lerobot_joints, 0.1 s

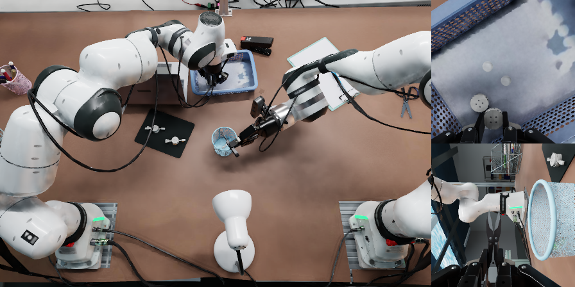R joints 4 38 32 -128 84 108 -71, 247 -15 155, -49 87 0, -1 0 -100, 17. L joints -33 51 -8 -76 8 126 -19, 567 58 41, 0 2 -100, -42 -91 -2, 27. Camera -46 29 1028, 32 2 -95, -1 -100 -2
{"right_j1.pos": 4.3, "right_j2.pos": 37.6, "right_j3.pos": 31.8, "right_j4.pos": -128.2, "right_j5.pos": 84.0, "right_j6.pos": 108.1, "right_j7.pos": -70.8, "right_grip.pos": 19, "left_j1.pos": -32.9, "left_j2.pos": 51.4, "left_j3.pos": -8.2, "left_j4.pos": -76.2, "left_j5.pos": 8.4, "left_j6.pos": 126.1, "left_j7.pos": -19.1, "left_grip.pos": 30}

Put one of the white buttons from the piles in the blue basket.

{"right_j1.pos": 4.3, "right_j2.pos": 37.6, "right_j3.pos": 31.8, "right_j4.pos": -128.2, "right_j5.pos": 84.0, "right_j6.pos": 108.1, "right_j7.pos": -70.8, "right_grip.pos": 19, "left_j1.pos": -32.8, "left_j2.pos": 52.0, "left_j3.pos": -8.1, "left_j4.pos": -75.3, "left_j5.pos": 7.5, "left_j6.pos": 127.1, "left_j7.pos": -18.8, "left_grip.pos": 0}
